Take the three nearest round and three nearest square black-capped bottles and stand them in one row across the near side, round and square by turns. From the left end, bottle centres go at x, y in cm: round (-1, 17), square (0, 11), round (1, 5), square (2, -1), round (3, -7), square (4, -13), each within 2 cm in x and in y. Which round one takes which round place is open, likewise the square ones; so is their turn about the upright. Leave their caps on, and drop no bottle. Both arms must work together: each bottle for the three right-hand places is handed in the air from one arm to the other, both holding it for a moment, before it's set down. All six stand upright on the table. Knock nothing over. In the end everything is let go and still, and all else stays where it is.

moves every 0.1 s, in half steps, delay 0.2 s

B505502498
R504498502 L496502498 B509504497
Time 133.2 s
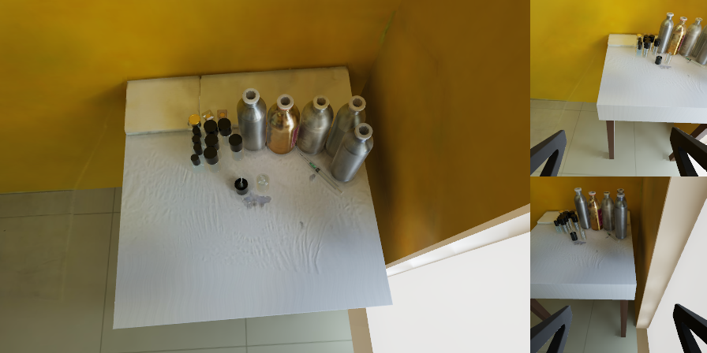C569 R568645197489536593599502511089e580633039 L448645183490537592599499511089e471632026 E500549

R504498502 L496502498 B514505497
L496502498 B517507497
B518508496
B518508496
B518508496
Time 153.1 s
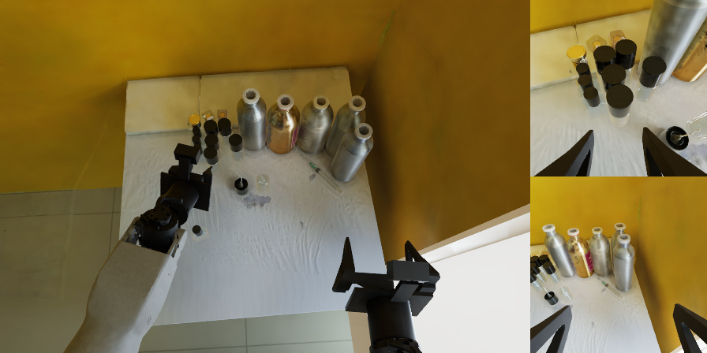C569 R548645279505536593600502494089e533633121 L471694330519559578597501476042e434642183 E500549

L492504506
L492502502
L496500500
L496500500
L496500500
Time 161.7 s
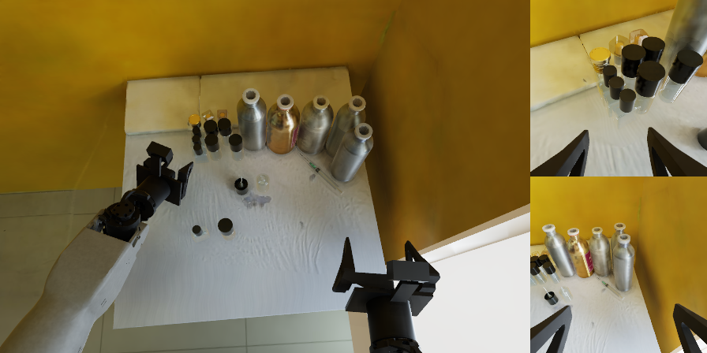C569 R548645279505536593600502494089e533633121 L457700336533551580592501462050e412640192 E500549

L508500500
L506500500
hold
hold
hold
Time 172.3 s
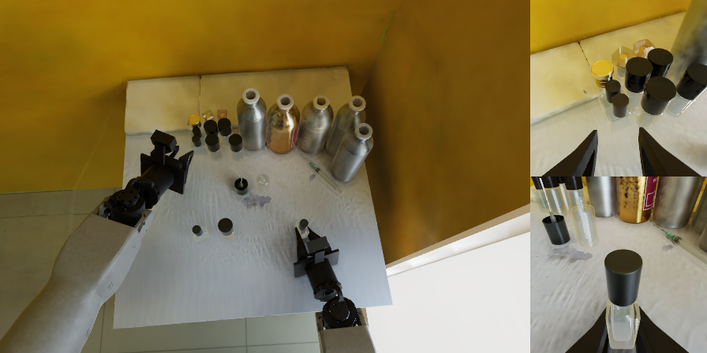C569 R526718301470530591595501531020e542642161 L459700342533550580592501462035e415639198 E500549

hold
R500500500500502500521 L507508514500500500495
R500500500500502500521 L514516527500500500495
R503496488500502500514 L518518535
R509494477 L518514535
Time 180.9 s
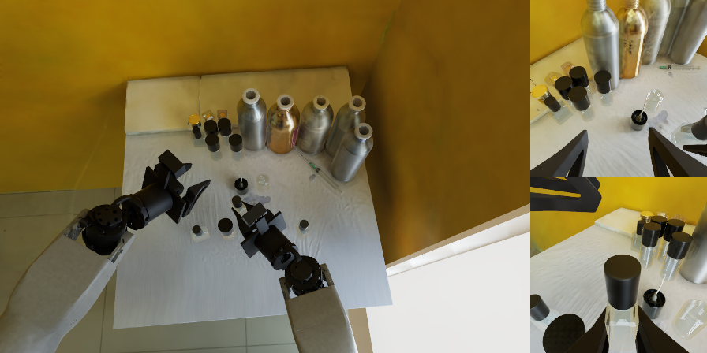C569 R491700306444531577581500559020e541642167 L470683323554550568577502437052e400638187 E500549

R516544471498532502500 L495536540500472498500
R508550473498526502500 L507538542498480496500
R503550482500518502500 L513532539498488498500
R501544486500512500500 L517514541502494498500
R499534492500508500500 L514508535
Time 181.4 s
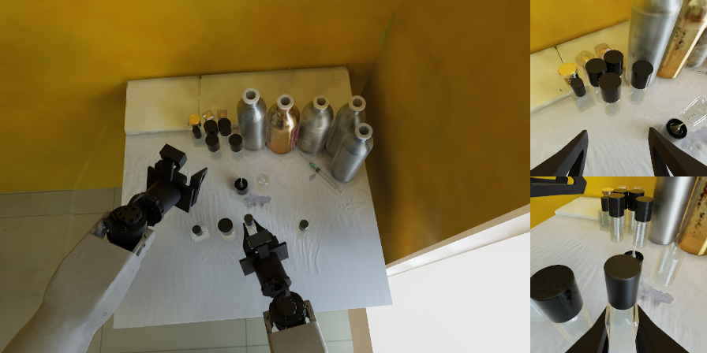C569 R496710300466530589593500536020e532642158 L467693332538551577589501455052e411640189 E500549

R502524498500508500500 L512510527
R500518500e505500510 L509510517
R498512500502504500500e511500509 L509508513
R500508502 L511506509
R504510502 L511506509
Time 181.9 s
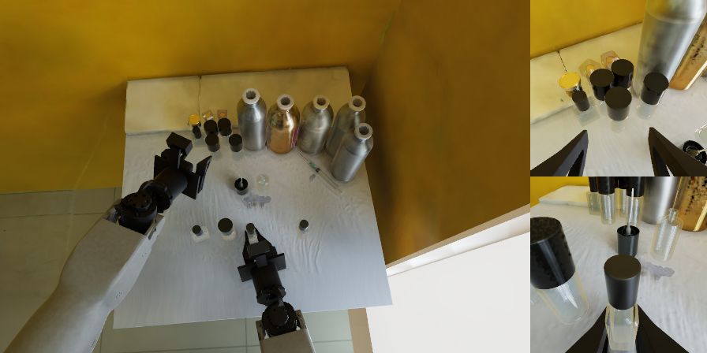C569 R496717299471531591595500530020e529642159 L468695338537550578590501457052e416639195 E500549

R504506502 L508502505
L506500502
L506500500
L506500500
L506500500
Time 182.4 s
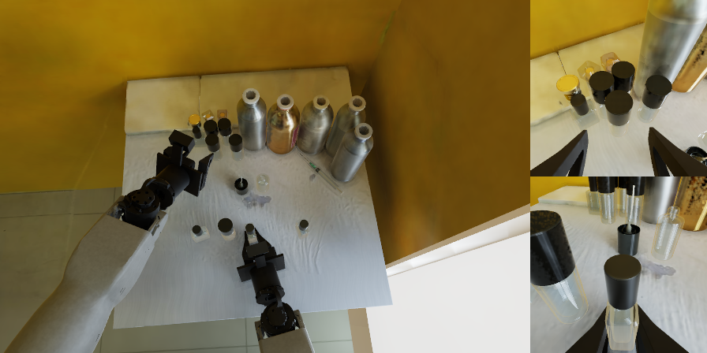C569 R496718299472530591595500530020e530642160 L469696340537550578590501457052e417639197 E500549

L504500500
hold
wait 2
R500500500500502500521 L505508512
R498500500500502500521 L510516525
R499498488498500500514 L514518533
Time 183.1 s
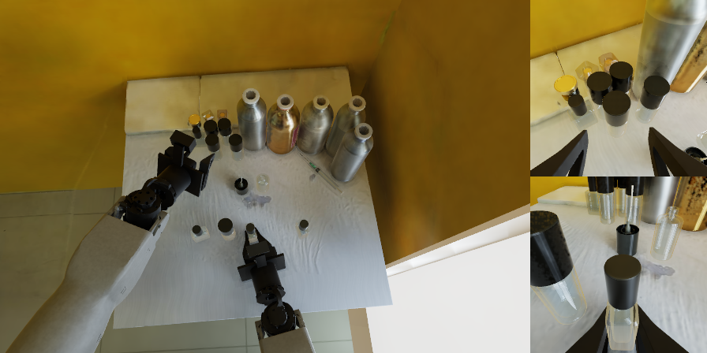C569 R497718299472530591596500530023e530642159 L470696340537550578590501456052e418639198 E500549

R505494478 L516514535
R505494482 L512506523
R508502473 L507504516
R506500472e520498475 L505504512
R506496474e520498475 L505510508
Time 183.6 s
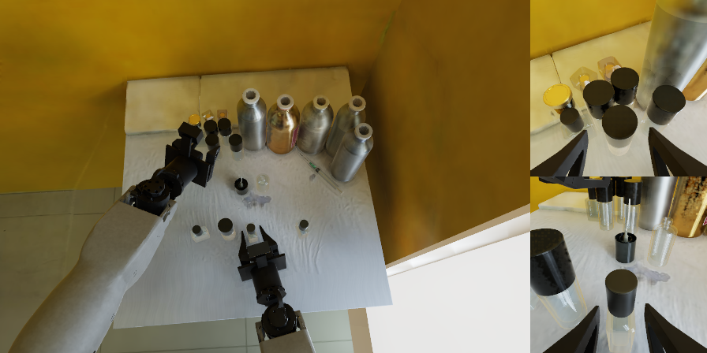C569 R497715297472530591596500529039e531642157 L472699347537549579590501457052e422637205 E500549

R507498478 L506508506
R507498482 L505502508
R505498482 L505500508
R505498482 L505502508
R505498482 L504504506
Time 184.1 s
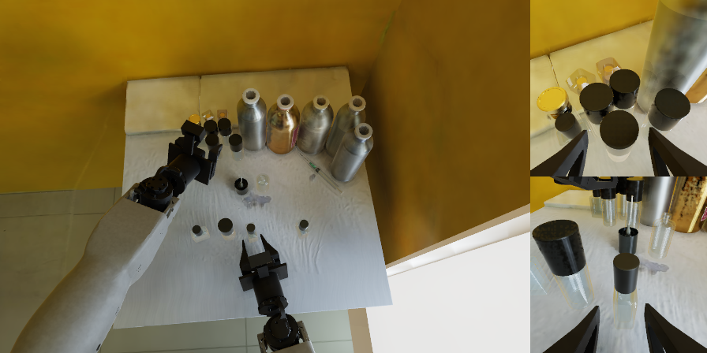C569 R498713293471530591595500530039e534642152 L473701348537550578590501457052e424636208 E500549

R503500488 L504502504
R502502494
R502504496
hold
hold
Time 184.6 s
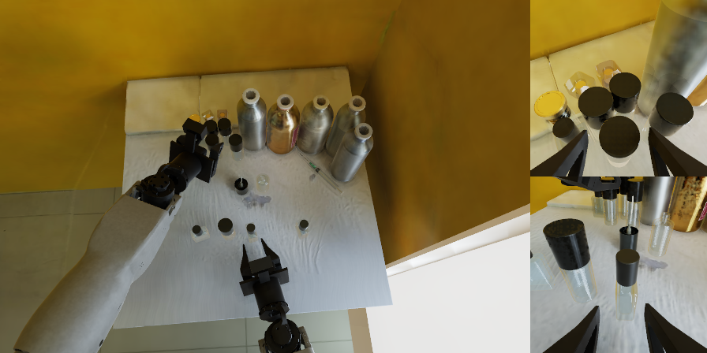C569 R498713291471530591595500530039e535641149 L474701349537550578590501457052e424636209 E500549

R504474494500500500522 L500502500500500500473
R505446488500498500522 L500502500500500500473
R506426494502490502513 L496500500500500500485
R508426499500480500500 L492500501500500500494
R511438513502472498500 L493488484500500500494
R512448525502468498500 L496476468500500500494
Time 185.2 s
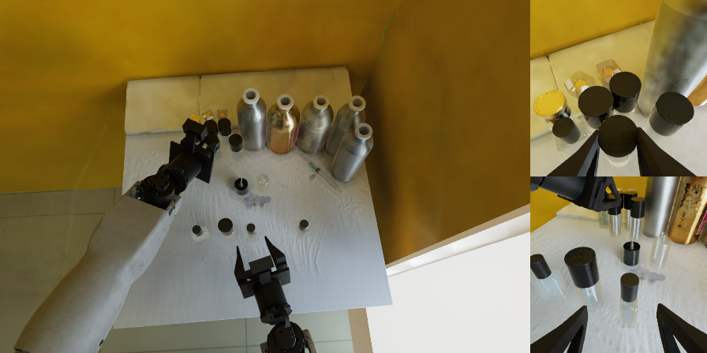C569 R497702288465531588593502537061e541640146 L474702349537550578590501456031e423637207 E500549

R510454533502466498500 L498458442500508500504
R508450538504466498500 L489456421498514500500
R506452536504466498500 L483454417500528500500
R502456534502466498500 L485456421502538502500
R496464536502466498500 L497456430502542504500
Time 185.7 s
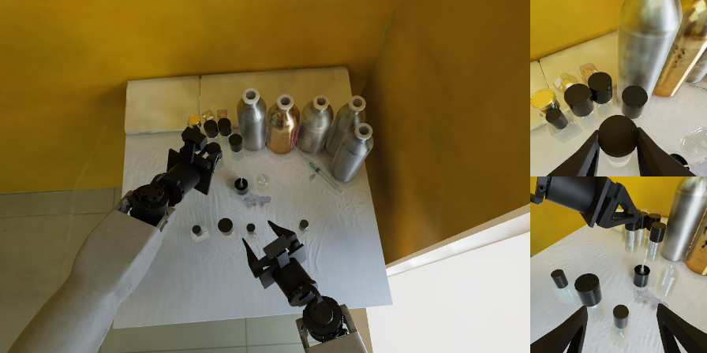C569 R500690294440530574578501562061e555640154 L476691335547550573584500446031e415638198 E500549

R491470543502466500500 L512446441502540502500
R467490546502470500500 L521446453502536500500
R449504551502474498500 L527454454502534500500
R441512546502482500500 L520466465502526500500
R440510540502488500500 L512472473502520500500
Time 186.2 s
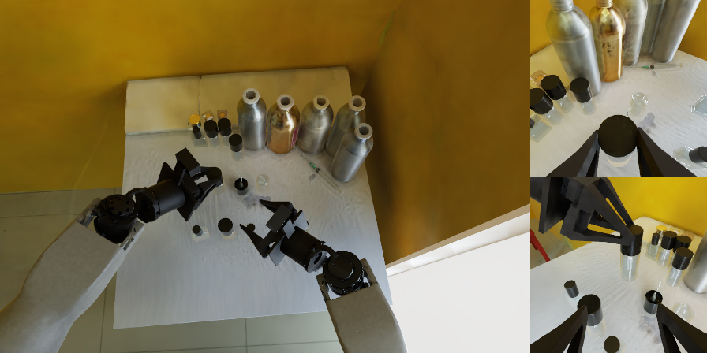C569 R495687303423531555558501581061e561639171 L481682318569551551560500420031e398636193 E500549

R454510533 L505478480502514500500
R462510525 L499482484502512502500
R471510516 L499486488502508500500
R475508512 L499488492502506500500
R481504509 L498492496
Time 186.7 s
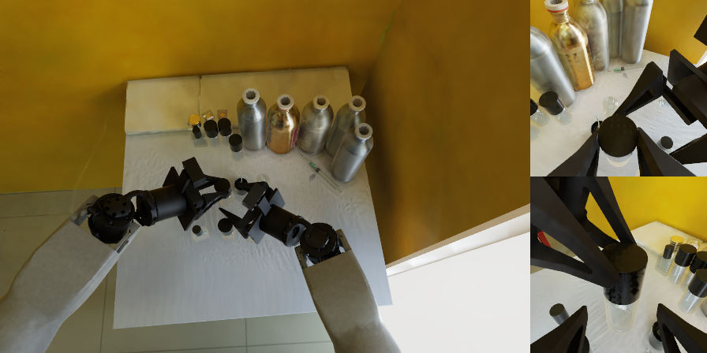C569 R485689310420530551554501584061e555639183 L484678312576550542548500412031e393635194 E500549

R485502511 L498494498
R491498509 L496494502
R494498504 L496494502
R496500500 L498494502
R496500500 L498496502
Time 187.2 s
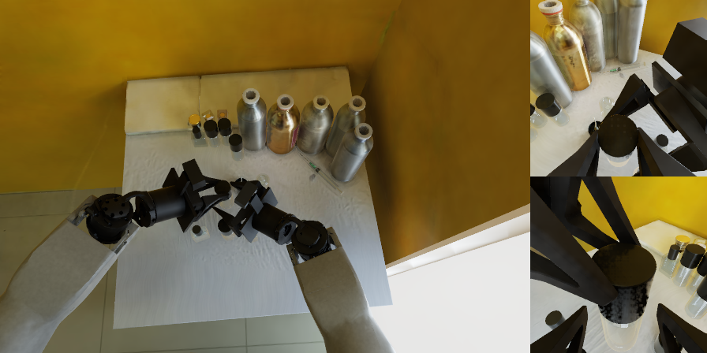C569 R482690312420530551554501584061e553639184 L484677311576550541547500412031e392634194 E500549

R496500500
hold
hold
hold
hold
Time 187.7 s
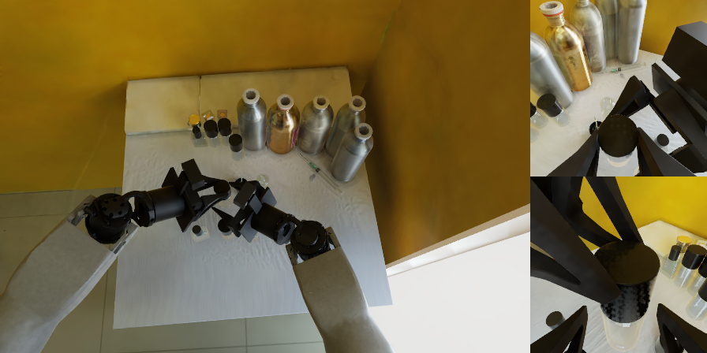C569 R482691311419530551554501584061e553639184 L484677311576550541547501412031e391634194 E500549

hold
R500500500500498500464
R500500500500498500464
R500500500500500500477
R500500500500500500494
R500500498500500500494
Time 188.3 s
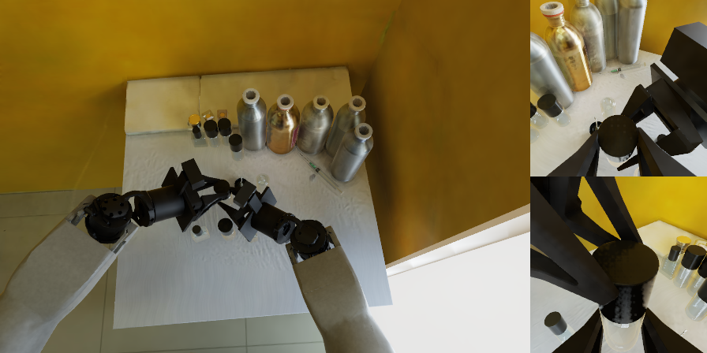C569 R482691312419530551554501584031e553639185 L484677311576550541547501412031e391634195 E500549

R500500500500500500493
hold
R502500500500500500504
hold
R500500500500500500490
hold
R500500500500500500504
L500500500500500500518
L500500500500500500518
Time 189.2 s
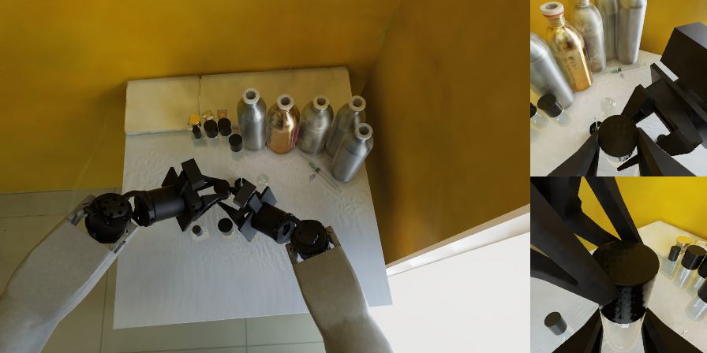C569 R482691312419530551554501584031e553639185 L484677311576550541547501412031e391634195 E500549

R500500500500500500490 L500500500500500500512
hold
R500500500500500500504
hold
hold
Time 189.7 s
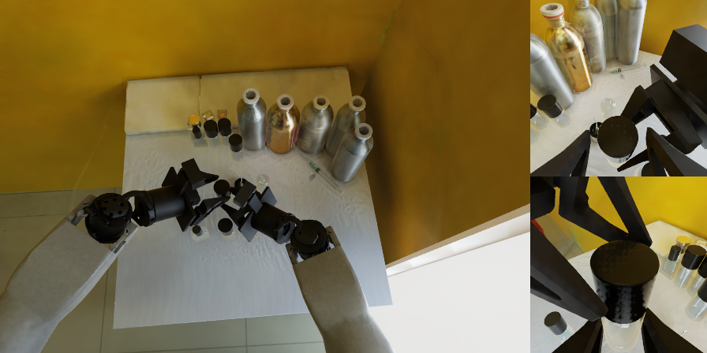C569 R482691312419531551554501584031e553639185 L484677311576550541547501412048e391634194 E500549

R500500500500500500490 L486486497498498500500
L472468494498494500500
R522496493500512500504 L468478508498486502500
R543494483500524500500 L473504522498480506500
R562492468500536502500 L488528529494478504500
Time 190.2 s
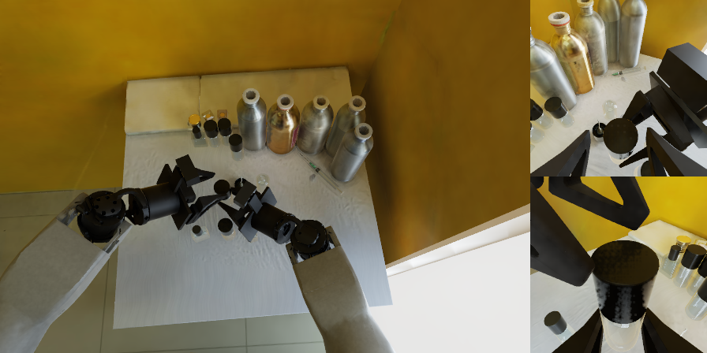C569 R482690312421531553555500583031e553639181 L480671313574550545551502414048e391634194 E500549

R579502455496542500500 L502532528494478502500
R583502451496546500490 L506536532494478502500
R577494453498544502504 L506532534496478502500
R574508458498544502500 L500532538496478502500
R568524462498544502500 L500530538496478502500
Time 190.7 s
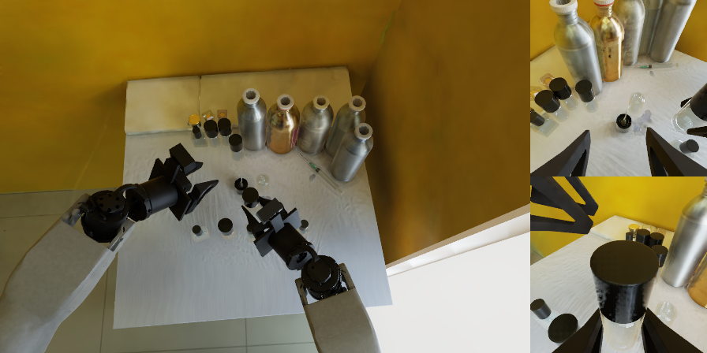C569 R501688305445531578582499558031e552641163 L477679321562555557567501426048e397636193 E500549

R535562474498532504490 L501530542496478502500
R507586486500520504490 L504530542494478502500
R500588496500512500504 L512532539496482502500
R498568502500508500500 L518532541498488502500
R498546508 L522530535498494500500
